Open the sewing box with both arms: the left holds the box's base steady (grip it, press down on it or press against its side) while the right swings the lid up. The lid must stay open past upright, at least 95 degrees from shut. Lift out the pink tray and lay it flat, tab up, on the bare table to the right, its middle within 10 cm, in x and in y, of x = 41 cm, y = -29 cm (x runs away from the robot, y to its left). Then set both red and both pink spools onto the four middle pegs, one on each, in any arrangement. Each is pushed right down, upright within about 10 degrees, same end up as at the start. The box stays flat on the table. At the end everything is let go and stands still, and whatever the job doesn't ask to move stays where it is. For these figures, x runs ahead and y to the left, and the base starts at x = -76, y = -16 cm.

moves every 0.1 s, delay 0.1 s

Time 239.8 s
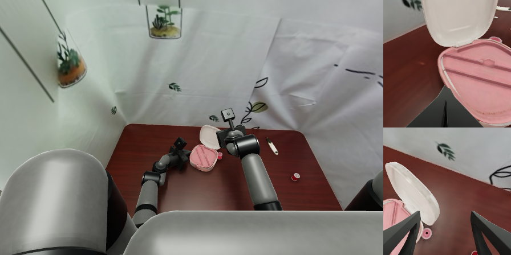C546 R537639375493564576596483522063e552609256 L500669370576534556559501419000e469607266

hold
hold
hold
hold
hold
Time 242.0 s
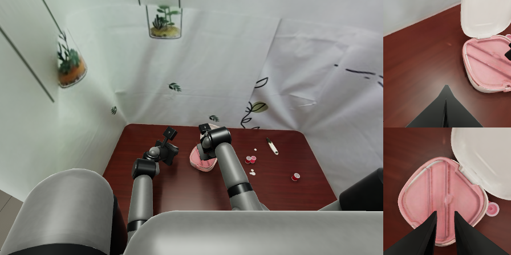C546 R514661360488592538596501529021e540605267 L483655365550562561578498438000e470611248

R501497504 L491490500493492506500
R501498503 L494494501496496504500
R501498502 L495495501497497503500
R501499502 L493494501497496503500
L495492503497496503500
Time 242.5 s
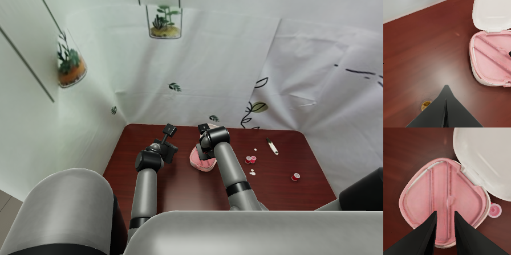C546 R514660361488591539596500529021e539604268 L480652363540571558584497446000e470611249

L494493502497495504500
L494493502497495504500
L494493502497496503500
L495495503498498502500
L498497503
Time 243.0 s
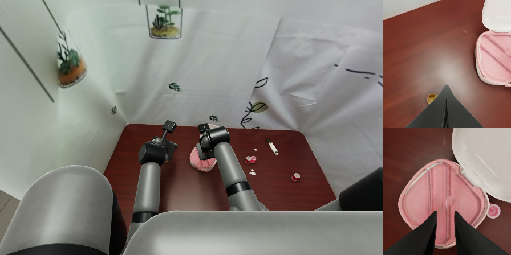C546 R514660362489591539596500529021e539604268 L478650364532576557588499452000e470611251

hold
hold
hold
R499504504
R498507508
R498507508
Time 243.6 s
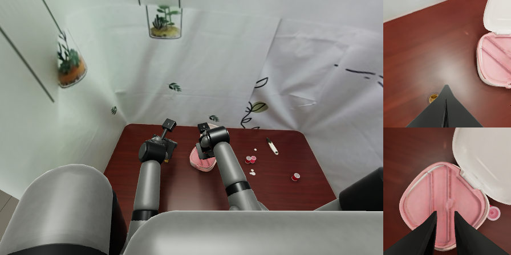C546 R513660363488591540596500529021e539604268 L478649364532576557588499452000e470611251

R501504506
R500504505
R501507503
R501509502
R502506501
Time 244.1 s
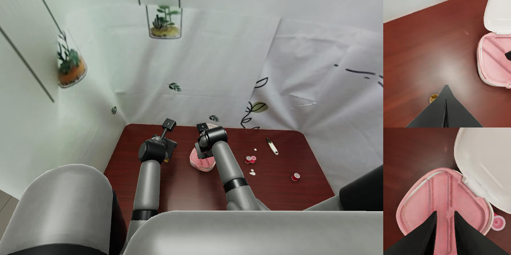C546 R513663365488591540596500529021e538603270 L478649364531576557588499452000e470611252

R501505501
R501505501
R502504500500500500479
R502502500500500500479
R501502500499500500492
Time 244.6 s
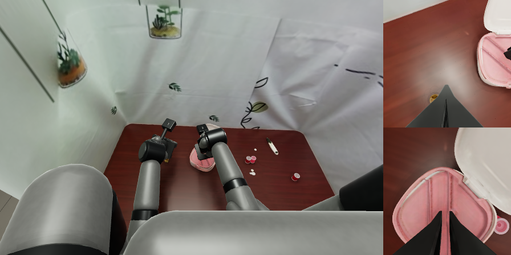C546 R513664365488591540596500529001e538603271 L478649364531576557588499452000e470611252

R501503499
R502502500
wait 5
R496501498
R493501497
R491501495
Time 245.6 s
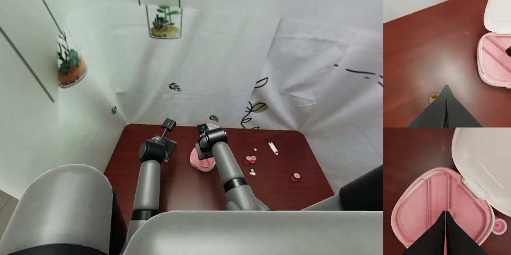C546 R513664366488591540596500529001e538603271 L478649364531576557588499452000e470611252

R490500495
R493501496
R497502498
R499490498
R498479496
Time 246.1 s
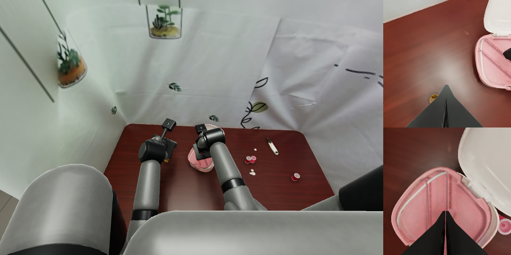C546 R511664364488591540596500528001e537603270 L478649364531576557588499452000e470611252

R508479488
R520488479
R520502476
R520508475
R521504475
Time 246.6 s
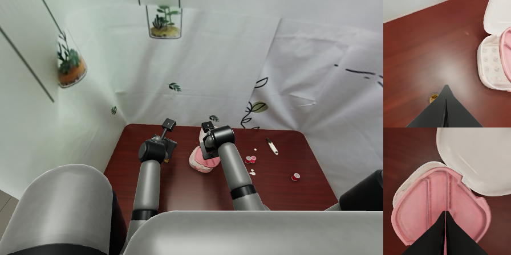C546 R518656359490591541596499528001e543606264 L478649364531576557588499452000e470611252

R523502478
R525506477
R527506477
R529505480
R529506483
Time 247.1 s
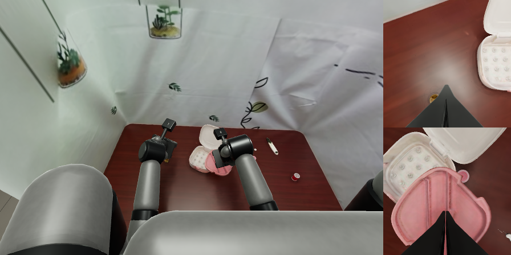C546 R532656349489590541596498528001e554609255 L478649364531576557588499452000e470611252

R530505485499498501500
R531504488
R531504492
R531504496
R531503499
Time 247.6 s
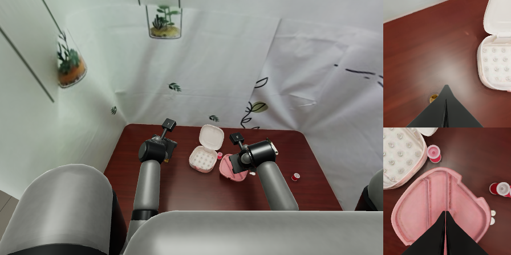C546 R546657345488591540596500529001e564609250 L478649364531576557588499452000e470611252

R530502501
R530501503
R531501503
R530500504
R530501504
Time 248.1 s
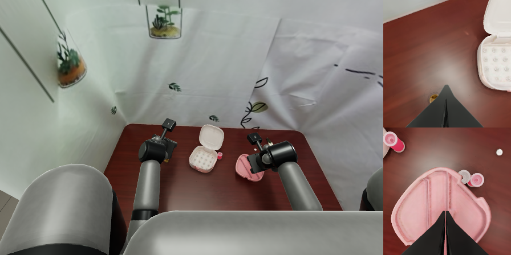C546 R562657346487591540596501529001e575607249 L478649364531576557588499452000e470611252

R532502504
R529502504
R530502504e521491501
R532501504e521491502
R533501504
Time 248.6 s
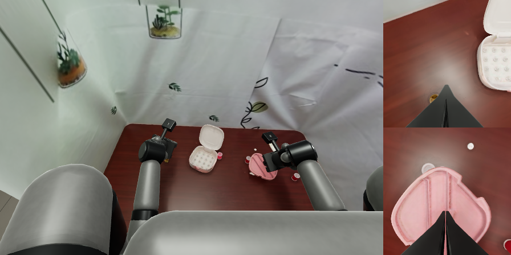C546 R577658348487591540596501529001e582604249 L478649364531576557588499452000e470611252

R533503505
R531504503
R517512502
R506518501
R502521499
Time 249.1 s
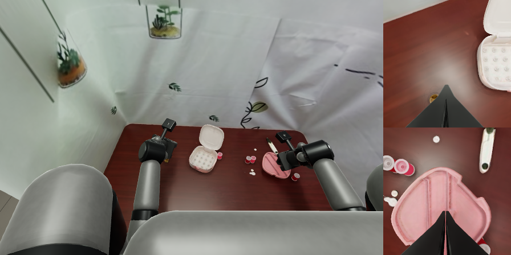C546 R591661350488591540596499529001e588601250 L478649364531576557588499452000e470611252

R499512500
R497510500
R497511501
R497512500
R497510500
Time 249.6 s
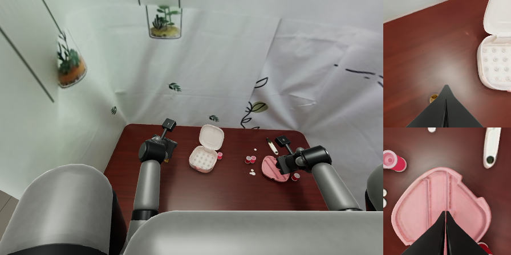C546 R592667349487591540596501529001e587601250 L478649364531576557588499452000e470611252

R497508501
R497509501
R497509501
R498507501
R498504501
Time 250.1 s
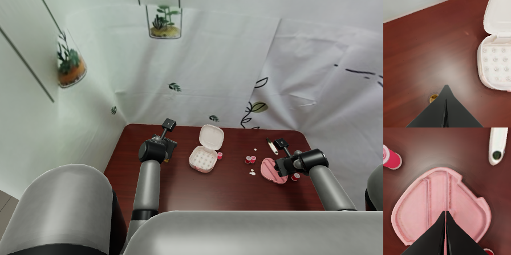C546 R592671349487591540596501529001e586602251 L478649364531576557588499452000e470611252

R497502500
R497502500
R497503500
R497502500
R497502500
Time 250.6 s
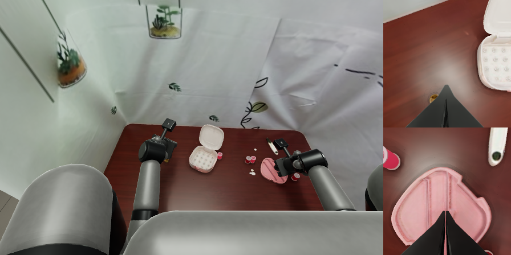C546 R592671350488591540596500529001e585602251 L478649364531576557588499452000e470611252

R498502499
R498502499
R499502499
hold
R499501500500499500518
R500501500500500500518
R501501500500500500514
R503500500
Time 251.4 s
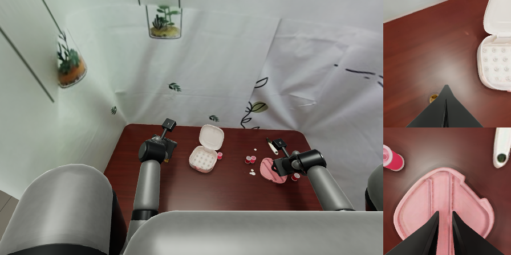C546 R591671350487591540595500530017e585602251 L478649364531576557588499452000e470611252

R502500500
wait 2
R501483500
R501466500
R508460497502503500523
R514466493503505500523
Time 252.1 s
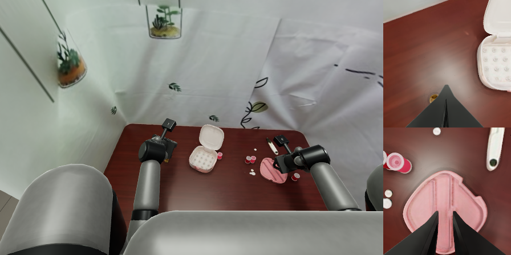C546 R592660351488590542596499529027e586602248 L478649364531576557588499452000e470611252

R520485483504510501513
R524502475505514502500
R517510479503511502500
R512509483504509502500
R514502488506509502500
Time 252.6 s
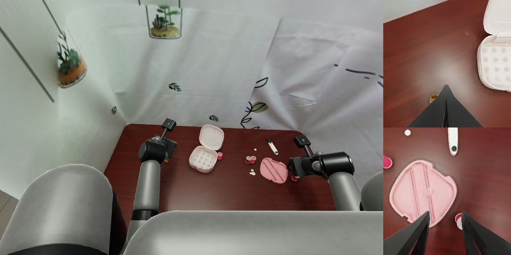C546 R602657343495586550599499512040e582605240 L478649364532576557588499452000e470611252

R520500487506510500500
R509505488503507501500
R505508492502505501500
R506507496502504501500
R505508496501503501500
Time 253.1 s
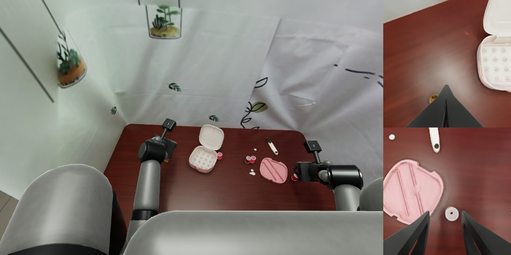C546 R608657340500582557600498501040e577607235 L478649364531576557588499452000e470611251

R505510494501503501500
R504509495501503500500
R505509495501503500500
R504508496501503500500
R504507495
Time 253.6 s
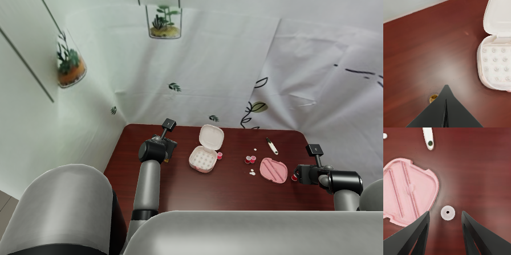C546 R610660339502581559600499498040e574608235 L478649364531576557588499452000e470611251

R502505496
R502503498
R502502498
R502502498
hold
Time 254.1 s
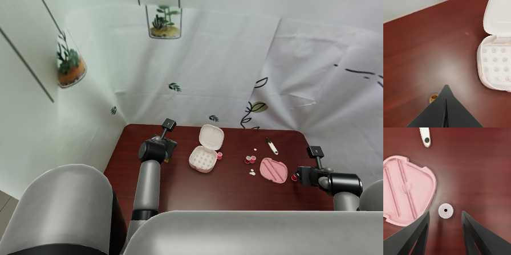C546 R610661338503581559600499496040e573608234 L478649364531576557588499452000e470611251

hold
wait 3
R499507500500500501495
R499511501500500501495
R498513501
R498507503
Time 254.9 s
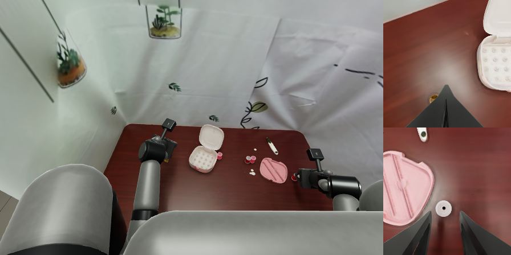C546 R611665337503581558600499495035e572609234 L478649364531576557588499452000e470611251

R497506503
R497506503
R497508502
R497506503
R497505503
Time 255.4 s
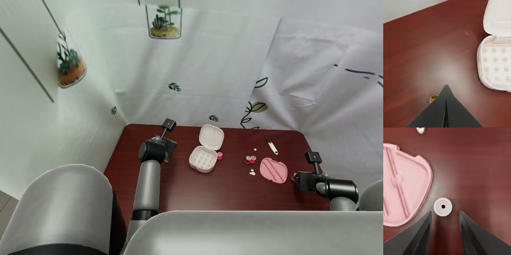C546 R611668336503581558600500495035e572609234 L478649364531576557588499452000e470611251

R497504504
R498502504500499499495
R498499504500499499495
R498498505501499499490
R498498504500499500490
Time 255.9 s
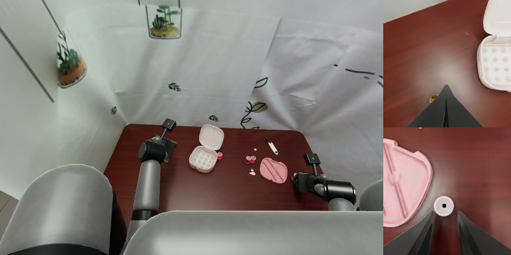C546 R611670336503582558600500495028e571609234 L478649364531576557588499452000e470611251

R498498504500499500490
R499499503500499500490
R499500501500500500491
R499500500500500500494
R499501500500500500495
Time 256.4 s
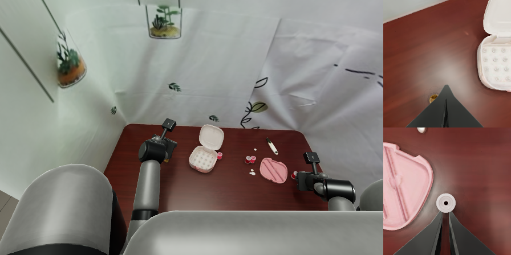C546 R610669337503581558600500495006e572609235 L478649364531576557588499452000e470611251

R500502499
hold
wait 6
R500501500500500500534
R500501500500500500534
R500500500500500500525
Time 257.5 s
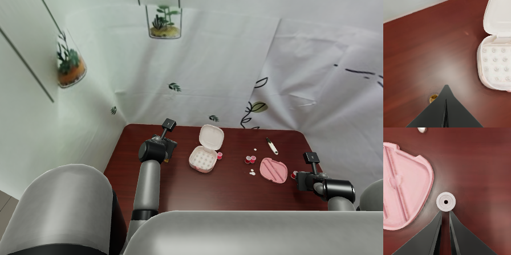C546 R610669337503581558600500496029e572609235 L478649364531576557588499452000e470611251

R500500500500500500506
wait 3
R500501503
R500501506
R500499507
R499499508
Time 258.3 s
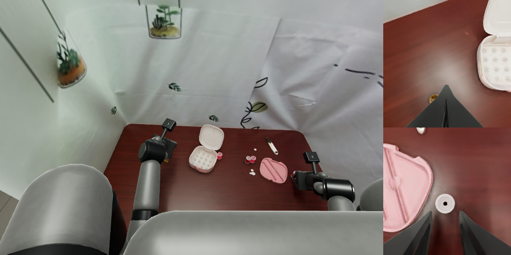C546 R611669338503581558600500496034e572609236 L478649364531576557588499452000e470611251

R499500508
R499500506
R500500504
hold
hold
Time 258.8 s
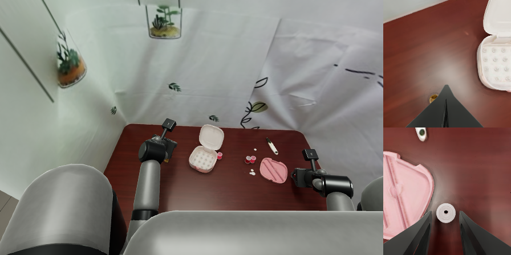C546 R611669340503581559600500496034e572609238 L478649364531576557588499452000e470611251

hold
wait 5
R500500501
R500501501500500500495
R500501501500500500495
R500501500500500500490
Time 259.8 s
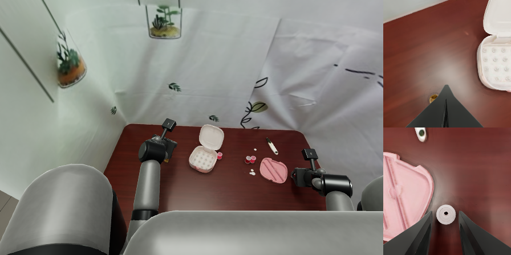C546 R610669341503581558600500496029e572609238 L478649364531576557588499452000e470611251

R500500501500500500490
R500500501500500500490
R500500500500500500490
R500501500500500500491
R500501499500500500495
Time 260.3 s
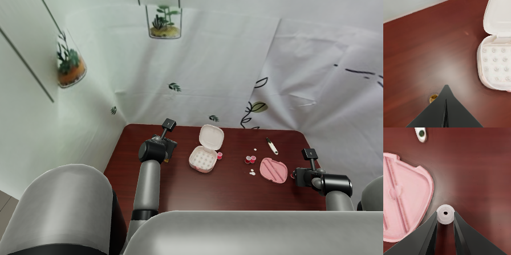C546 R610669341503581558600500496019e572609238 L478649364531576557588499452000e470611252

R500501499500500500495
R500501500500500500495
R500501500500500500505
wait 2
R500482500
R500464500
R487464505501498500500
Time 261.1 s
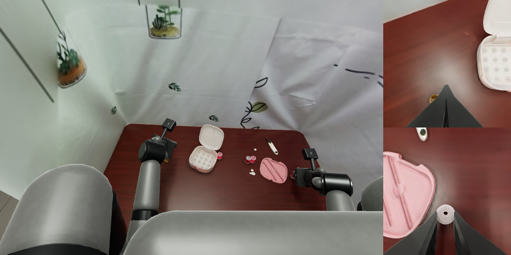C546 R609663341503582558600500495019e572609238 L478649364531576557588499452000e470611252

R477478506500497500500
R474490505500497501500
R474495506500497500500
R471498507500497499500
R461501508500496501500
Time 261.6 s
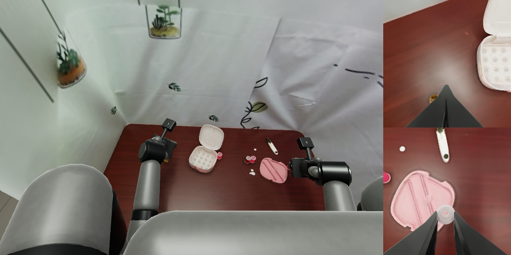C546 R597656344500581558600499501019e572609238 L478649364532576557588499452000e470611252

R465500508501497500500
R467499508500497500500
R465500508500496500500
R466499508500497500500
R466497511501497500500
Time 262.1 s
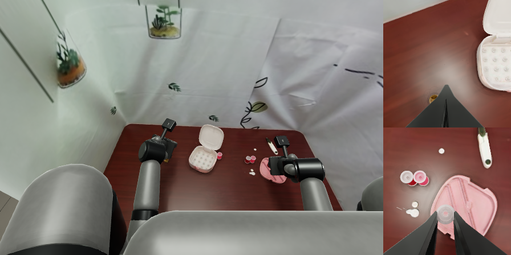C546 R579657347496582557600500507019e567610240 L478649364531576557588499452000e470611252

R466497511501497500500
R467498510501497500500
R466499510500497500500
R466500509500496500500
R465499510500496500500
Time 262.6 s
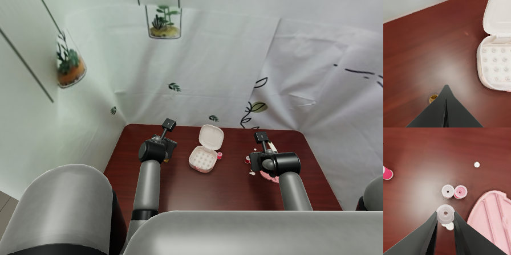C546 R560656352492581558599500513019e562611244 L478649364531576557588499452000e470611252

R466499510500497500500
R466499510500497500500
R466499510500497500500
R466499510500497500500
R465499510501497501500
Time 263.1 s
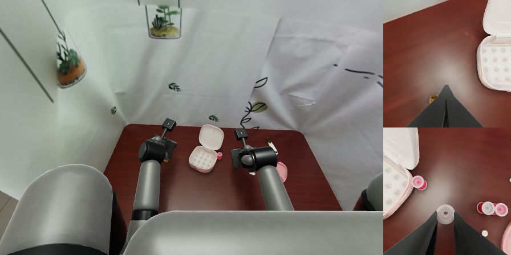C546 R543656356489582557598500519019e556611249 L478649364531576557588499452000e470611252

R466499510501496500500
R465499510500496500500e491498515
R465497512501497500500
R465496512501497501500
R466498510501496501500
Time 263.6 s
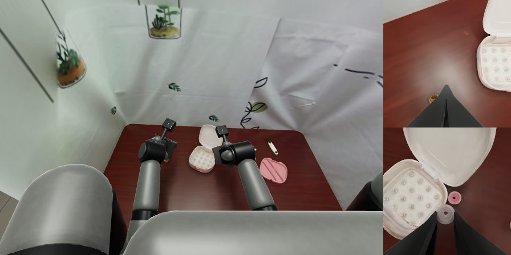C546 R525657360486582556597500525019e550609255 L478649364531576557588499452000e470611252

R473498509501497500500
R479498508
R487498506
R490501505501499501500
R492504505
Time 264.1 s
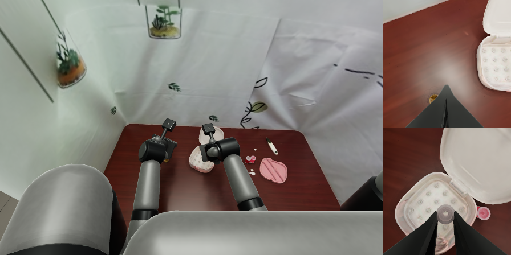C546 R516656363484582555596500528019e546608259 L478649364531576557588499452000e470611252

R491505504500498500500
R492503504
R493502504
R492503504
R492503503
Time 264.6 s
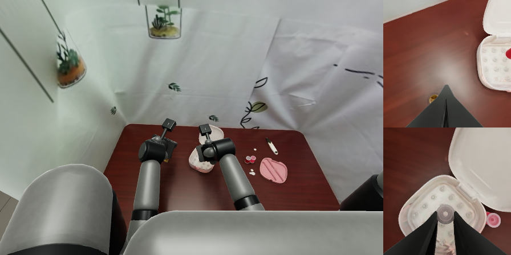C546 R512659364483582555596500529019e544607261 L478649364531576557588499452000e470611252

R493502503
R496500503
R498500502
R500499502
R500499502
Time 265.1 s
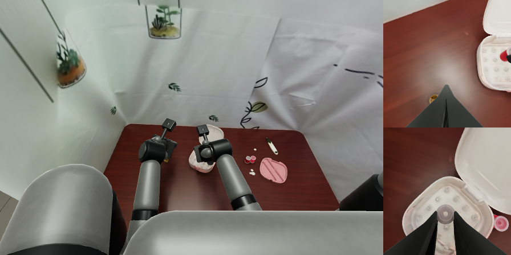C546 R510660364483582555596500529019e543607262 L478649364531576557588499452000e470611252

R499499502
R499499502
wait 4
R500506501
R500510502
R502511501
